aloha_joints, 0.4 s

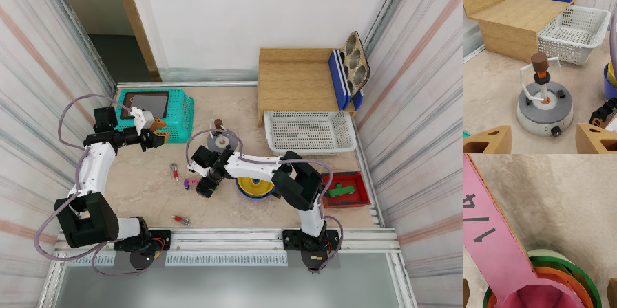R joints 60 111 76 -34 -2 -4, 220 70 37, 15 30 -94, 90 -44 0, 86. L joints 11 75 58 -33 68 48, 321 207 246, 41 -87 -29, -90 -43 1, 38. Camera -168 -28 960, 48 1 -88, 0 -100 -1
[0.188, 1.318, 1.014, -0.569, 1.193, 0.833, 0.41, 1.043, 1.944, 1.321, -0.594, -0.027, -0.075, 0.92]

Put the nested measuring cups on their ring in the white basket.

[0.188, 1.318, 1.014, -0.569, 1.193, 0.833, 0.41, 1.041, 1.946, 1.289, -0.588, -0.016, -0.063, 0.81]
